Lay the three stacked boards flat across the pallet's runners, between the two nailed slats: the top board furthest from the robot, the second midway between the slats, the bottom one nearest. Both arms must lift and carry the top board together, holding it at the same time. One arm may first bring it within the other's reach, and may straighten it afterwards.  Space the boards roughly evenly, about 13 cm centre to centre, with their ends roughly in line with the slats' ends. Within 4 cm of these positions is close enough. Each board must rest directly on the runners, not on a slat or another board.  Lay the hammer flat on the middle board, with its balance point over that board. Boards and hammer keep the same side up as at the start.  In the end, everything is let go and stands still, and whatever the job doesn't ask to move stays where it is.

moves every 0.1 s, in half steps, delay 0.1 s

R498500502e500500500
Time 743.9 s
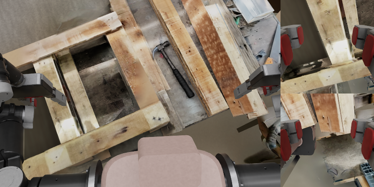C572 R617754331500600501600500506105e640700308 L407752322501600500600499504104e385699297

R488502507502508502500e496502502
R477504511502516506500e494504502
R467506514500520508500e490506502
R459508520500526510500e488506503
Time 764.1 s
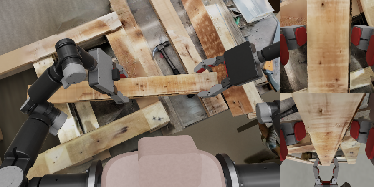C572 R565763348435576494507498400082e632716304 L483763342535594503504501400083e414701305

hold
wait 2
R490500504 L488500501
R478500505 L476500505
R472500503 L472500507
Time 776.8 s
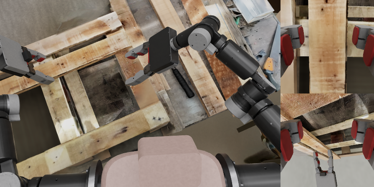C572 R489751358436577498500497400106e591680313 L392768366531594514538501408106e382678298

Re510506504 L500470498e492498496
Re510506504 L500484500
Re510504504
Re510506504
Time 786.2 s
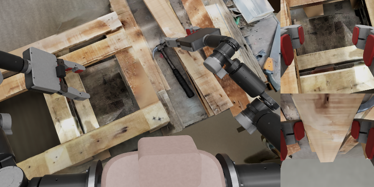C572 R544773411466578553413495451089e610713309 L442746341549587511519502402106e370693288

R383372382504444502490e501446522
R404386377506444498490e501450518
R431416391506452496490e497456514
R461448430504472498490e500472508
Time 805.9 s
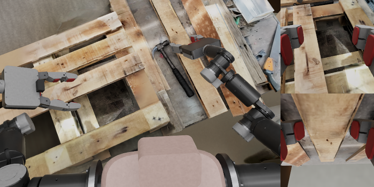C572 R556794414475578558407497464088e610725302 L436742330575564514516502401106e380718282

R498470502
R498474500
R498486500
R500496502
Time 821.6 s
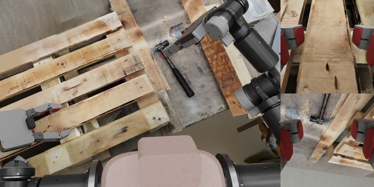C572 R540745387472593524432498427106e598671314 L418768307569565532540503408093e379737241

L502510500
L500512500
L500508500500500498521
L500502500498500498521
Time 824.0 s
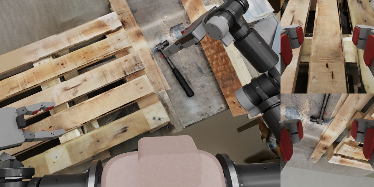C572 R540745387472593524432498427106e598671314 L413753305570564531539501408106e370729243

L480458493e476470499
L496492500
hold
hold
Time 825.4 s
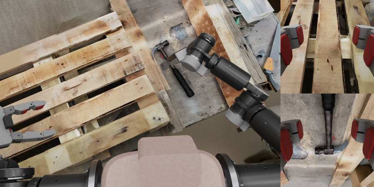C572 R542788384486595526411499454106e595700312 L409744304570564531539502408106e363722243

hold
hold
hold
hold
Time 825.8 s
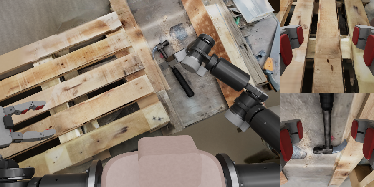C572 R541788384485595527411499454106e595701311 L409744304570564531539502408106e363722243

R498512502502500502460
R498524504504500502460
R502530502502500502489
R500530502502498502490
R500518500
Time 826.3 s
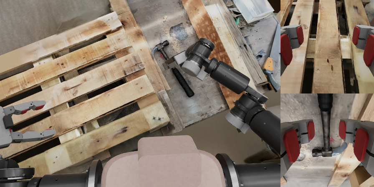C572 R541792385484595528411498454056e596705311 L409744304570564531539502408106e363722243

R500518498
R500524500
R502526498
R502516500
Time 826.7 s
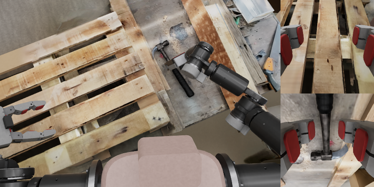C572 R540797385483594529411498453055e597708310 L409744304570564531539502408106e363722243

R500510500
R500508500500500500477
R500508500500500500476
R500506498500500500484
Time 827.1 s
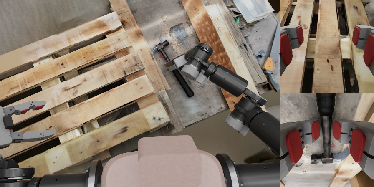C572 R540799385483594529411498454028e597709309 L409744304570564531539502408106e363722243

R500504498500500500491
hold
R500500502502500500508
hold
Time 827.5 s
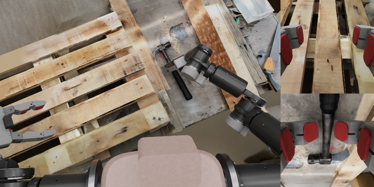C572 R541800384483594529411498454016e597709309 L409744304570564531539502408106e363722243

hold
hold
hold
hold
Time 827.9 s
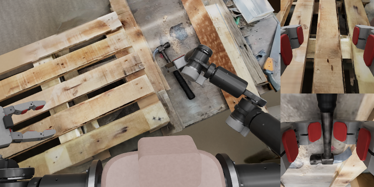C572 R541800384483594529411499454015e597710309 L409744304570564531539502408106e363722243

hold
hold
hold
hold
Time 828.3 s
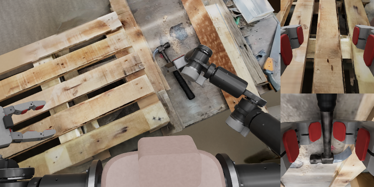C572 R541800384483594529411498454015e597710309 L409744304570564531539502408106e363722243

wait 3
R500488500
R500476500
R498470500
R498470500
R500470502
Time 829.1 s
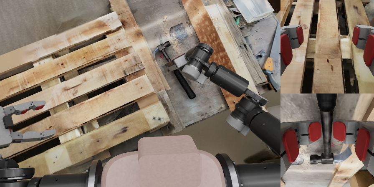C572 R541796384484594529412499453015e597708310 L409744304570564531539502408106e363722243

R500472502
R498472502
R498478500
R500490500
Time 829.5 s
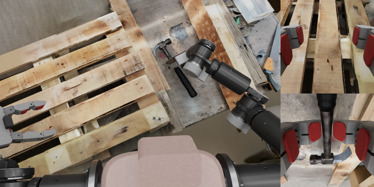C572 R541790384484594529411499453015e597706311 L409744304570564531539502408106e363722243

hold
hold
hold
R486474501502494500500e496482504
R456410504506480502500e491448514
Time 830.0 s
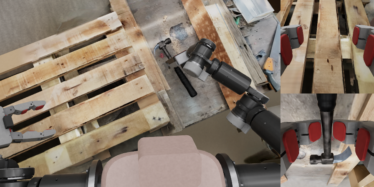C572 R541789384484594529412499453015e597704311 L409744304570564531539502408106e363722243

R428342499512464505500e489414518
R415310482516456503500e489398516
R427328473518458501500e490404508
R453386476512472499500e494436502
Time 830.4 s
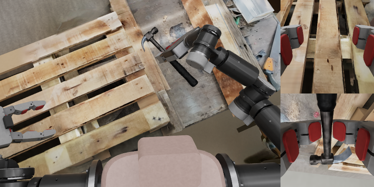C572 R527758382474591531427502432015e595689314 L409744304570564531539502408106e363722243

R482454491506490498500e496472500
R498490498
hold
hold
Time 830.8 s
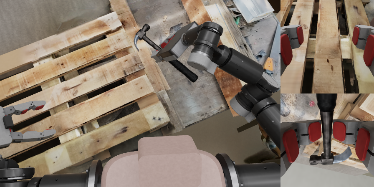C572 R522748379472590532433506426015e594682314 L409744304570564531539502408106e363722243

hold
R496502500500496500500e500500500
R482506497502490500500e496502498
R464508492504480500500e490506498
R449512488506472500500e484508495
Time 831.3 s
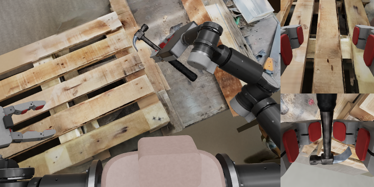C572 R520749379470590532437506422015e594682314 L409744304570564531539502408106e363722243

R435516483506466502500e478508493
R427516481508460502500e476510491
R421516478512458503500e472510491
R417516476514458503500e472510489
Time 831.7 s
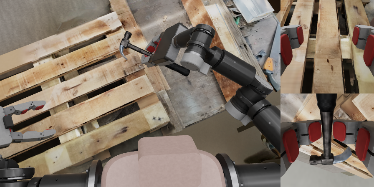C572 R506752376460588528461511409015e590684312 L409744304570564531539502408106e363722243

R421516474514458503500e470508489
R423512474514460503500e473506487
R429510475516464503500e474506489
R437508477514468503500e480508489
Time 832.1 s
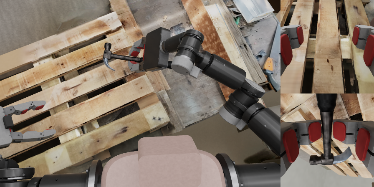C572 R490754371451584524490521403015e585686310 L409744304570564531539502408106e363722243

R451506480512472503500e480504491
R463504484510480502500e488504493
R478502491506488502500e492504496
R492500496e494500498
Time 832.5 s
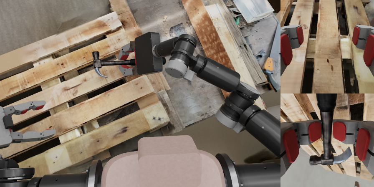C572 R480756368445581521507529405015e582688309 L409744304570564531539502408106e363722243

hold
hold
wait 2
R498512502
R498524504
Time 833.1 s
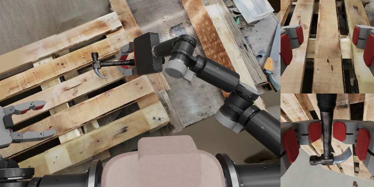C572 R479756368445581521508530405015e581688309 L409744304570564531539502408106e363722243

R498528504
R498528502
R500522502
R500522500
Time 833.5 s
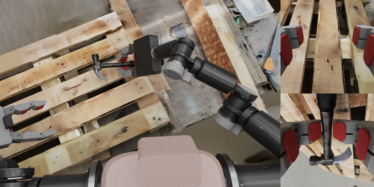C572 R479761368445581521508530405015e581691308 L409744304570564531539502408106e363722243

R500526500
R500522500
R500518500
R500520500
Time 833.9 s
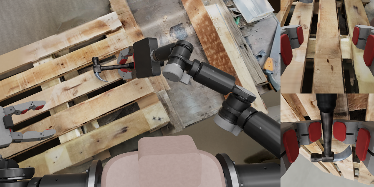C572 R478766368444580521508530405015e581693308 L409744304570564531539502408106e363722243

R502516500
R502510500
R500502500500500500528
R500498500500500500528
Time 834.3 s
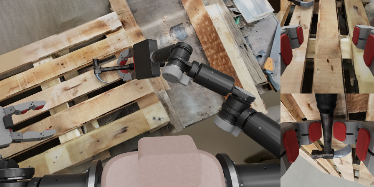C572 R478768368444580521508530405022e581694308 L409744304570564531539502408106e363722243

R500498500500500500510
R500498500
R500486500500500500514
R500476500500500498516
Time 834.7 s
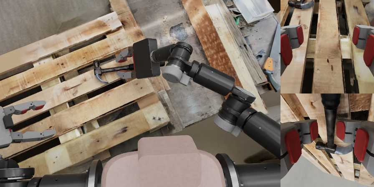C572 R478766369444580521508531405045e581694308 L409744304570564531539502408106e363722243

R500472500500500500505
R498480500
R498480498500500500540
R502474500500502500540
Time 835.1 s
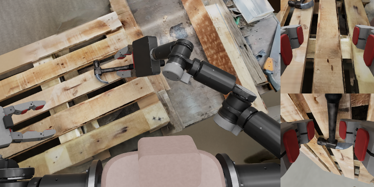C572 R478762369444580521508531405067e581691308 L409744304570564531539502408106e363722243

R500470500500500500526
R498474500500500500511e500468502
R500486502
R502496504
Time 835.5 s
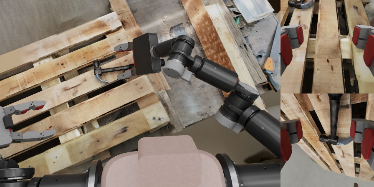C572 R478757368444580521508530405106e581687308 L409744304570564531539502408106e363722243

hold
hold
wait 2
R504494498e504500502
R512482493e516502507
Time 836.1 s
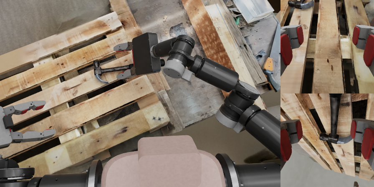C572 R478756368444580521508530405106e582686309 L409744304570564531539502408106e363722243

R525466487498500502500e527506513
R539454486e537506516
R551446486e543506516
R561446485e545506516
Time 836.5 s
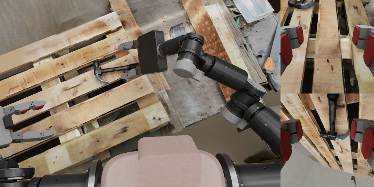C572 R485748366444580521508530405106e588688312 L409744304570564531539502408106e363722243

R561452487e543504514
R552462492502500498500e534502510
R534476496e520500505
R512490499e510500502
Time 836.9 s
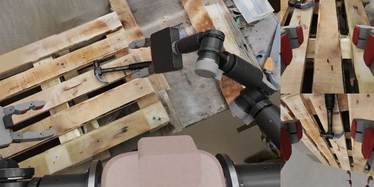C572 R496740363445581521508530405106e596689314 L409744304570564531539502408106e363722243

hold
hold
hold
hold
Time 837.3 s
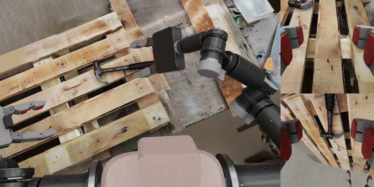C572 R497739363445581521508530405106e597689314 L409744304570564531539502408106e363722243

hold
hold
hold
hold
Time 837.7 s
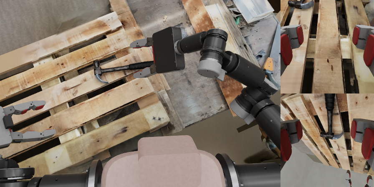C572 R497739363445581521508530405106e597689314 L409744304570564531539502408106e363722243

hold
hold
hold
hold
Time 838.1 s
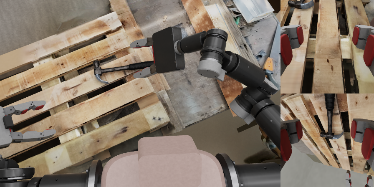C572 R497739363445581521508530405106e597689314 L409744304570564531539502408106e363722243

hold
hold
hold
hold
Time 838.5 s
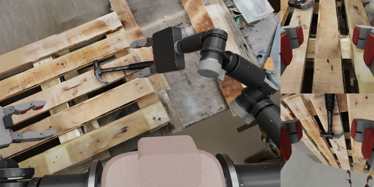C572 R497739363445581521508530405106e597689314 L409744304570564531539502408106e363722243

done
